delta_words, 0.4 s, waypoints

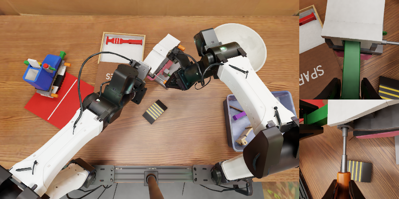R 76 625 257, -65 76 -3, 57 51 65, 13. L -28 634 268, 34 71 62, 85 4 -52, 19. Camera 816, 1 95 30, 100 -1 0

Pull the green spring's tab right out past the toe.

R left 30 away 26 tipaway 2 ccw 1 tipleft 2 close 13 L right 14 down 1 near 10 tipnear 2 cw 3 tipright 2 close 19
